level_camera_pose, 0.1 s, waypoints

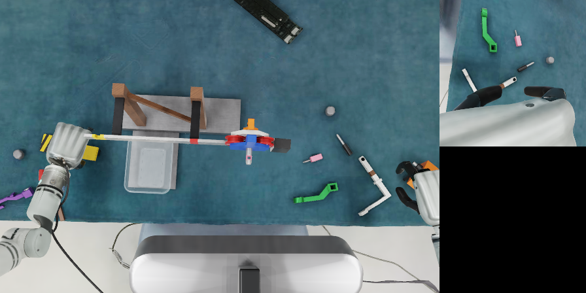R 393 948 105, -42 85 32, -8 -38 92, 30, tips 2 102 111, -9 127 137, -14 82 80, -29 82 69, -48 84 66. L -346 1095 200, 12 99 -2, 19 0 98, 52, tips -3 89 121, 13 132 140, 14 82 75, 29 81 63, 47 85 58. Camera 1135, 0 98 19, 100 0 0
R598737276458585532492462592030t500500500i500500500m500500500r500500500l500500500 L413774300512599498519500598052t500500500i500500500m500500500r500500500l500500500

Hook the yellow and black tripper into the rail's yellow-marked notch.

R598737276457585531492462592037t500500499i500499500 L414778300512599498519500598020t499504496i500493499
